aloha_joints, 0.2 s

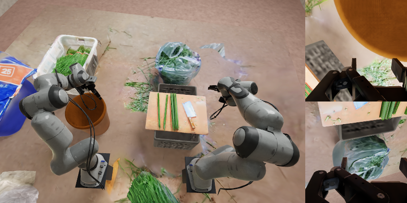R joints 31 -13 -47 -143 38 153 -41, 536 -479 647, 49 31 -82, -1 94 35, 87. L joints 37 31 -26 -112 -3 121 61, 529 445 463, -25 -33 -91, 66 63 -41, 60. Camera -131 -29 1638, 48 1 -88, 4 -100 2
[0.652, 0.549, -0.457, -1.948, -0.046, 2.108, 1.058, 0.69, 0.547, -0.228, -0.816, -2.499, 0.655, 2.669, -0.723, 1.00]

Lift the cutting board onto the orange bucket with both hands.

[0.680, 0.505, -0.497, -2.031, -0.151, 2.139, 1.052, 0.69, 0.664, -0.047, -0.981, -2.406, 0.992, 2.531, -0.987, 0.92]
